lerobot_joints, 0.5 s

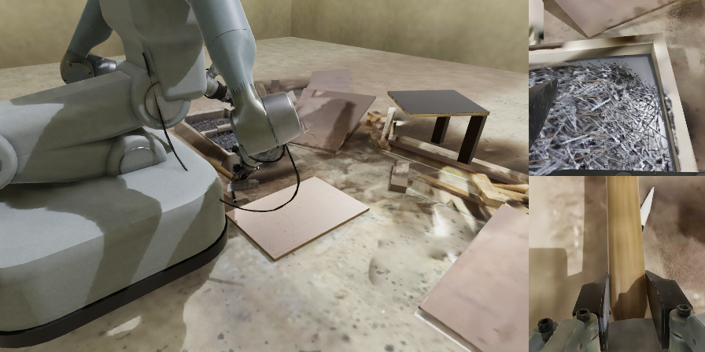R joints -65 50 -22 98 -9 -20 -38, 190 -14 77, 0 58 -82, 100 -5 -4, 25. L joints 92 -70 -26 -115 -17 29 -5, 415 226 226, 79 -9 -61, -14 -99 -3, 101. Camera -360 -881 685, 53 69 -50, 79 -61 0
{"right_j1.pos": -65.2, "right_j2.pos": 50.1, "right_j3.pos": -22.1, "right_j4.pos": 98.4, "right_j5.pos": -8.8, "right_j6.pos": -20.3, "right_j7.pos": -37.8, "right_grip.pos": 24, "left_j1.pos": 92.4, "left_j2.pos": -69.6, "left_j3.pos": -26.4, "left_j4.pos": -114.6, "left_j5.pos": -16.5, "left_j6.pos": 29.0, "left_j7.pos": -5.0, "left_grip.pos": 100}

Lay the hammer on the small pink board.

{"right_j1.pos": -71.4, "right_j2.pos": 41.6, "right_j3.pos": -16.4, "right_j4.pos": 101.3, "right_j5.pos": -3.7, "right_j6.pos": -15.1, "right_j7.pos": -33.5, "right_grip.pos": 0, "left_j1.pos": 92.4, "left_j2.pos": -69.6, "left_j3.pos": -26.4, "left_j4.pos": -114.6, "left_j5.pos": -16.5, "left_j6.pos": 29.0, "left_j7.pos": -5.0, "left_grip.pos": 100}
